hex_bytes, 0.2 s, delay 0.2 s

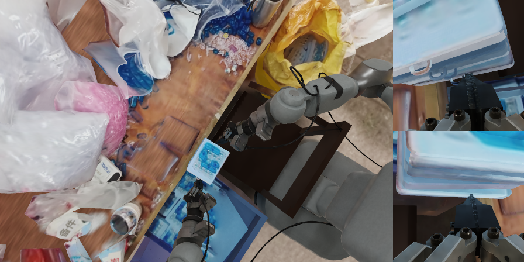R 61 910 13, -64 70 -30, -71 -42 56, 0. L -1 918 -118, 10 75 66, 73 39 -55, 0. Camera 959, -1 100 6, 100 1 0

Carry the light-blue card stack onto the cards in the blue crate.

8A876488F80D8027DAFFF74E8A777E82F7F47F3FF5
